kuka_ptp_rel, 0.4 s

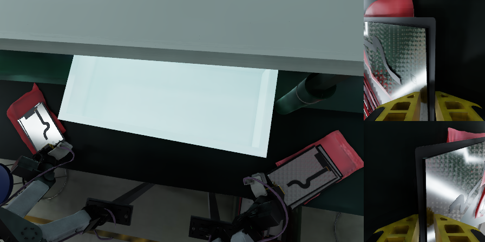R joints -42 72 12 18 7 -83, 199 -438 28, 46 -58 -67, 41 -53 74, 13. L joints 56 97 33 20 9 98, 235 534 24, 52 50 -69, -50 -48 -72, 13. Camera 331 -149 840, 11 13 -99, 12 -99 -12

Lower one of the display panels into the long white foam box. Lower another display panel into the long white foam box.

R: PTP_REL {A1 -0.09, A2 -14.08, A3 2.01, A4 -7.25, A5 0.98, A6 -0.99}
R: GRIP(0.0)
L: PTP_REL {A1 -0.02, A2 -8.55, A3 -0.92, A4 1.72, A5 1.27, A6 -1.27}
L: GRIP(0.0)
